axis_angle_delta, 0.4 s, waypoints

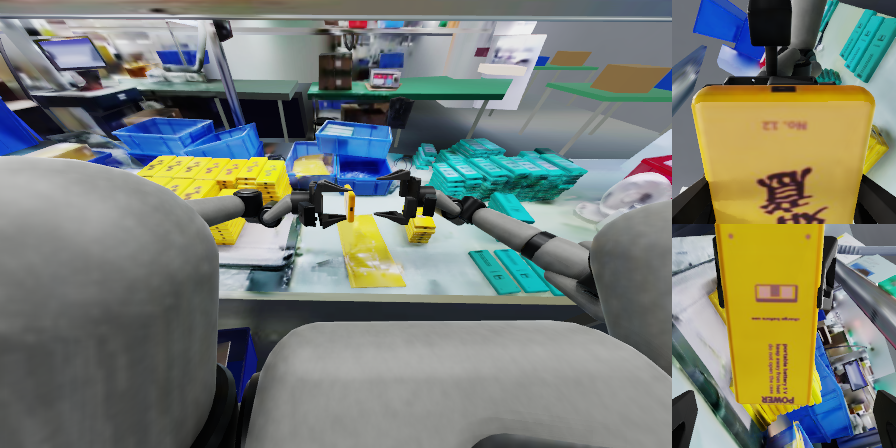R 462 -57 218, -1 100 0, 42 0 91, 89. L 427 28 223, 0 -100 -2, -43 2 -90, 63. Base. Camera 67 60 519, 70 -1 -71, -1 -100 0

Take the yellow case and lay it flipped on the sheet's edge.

right position: 0.1 0.3 -0.1; rotation: -0.90 0.03 -0.44 0.1; gripper: 8.9
left position: -0.3 -0.8 0.6; rotation: -0.55 -0.82 -0.14 0.6; gripper: 2.2
base: 0.0 0.0 0.0
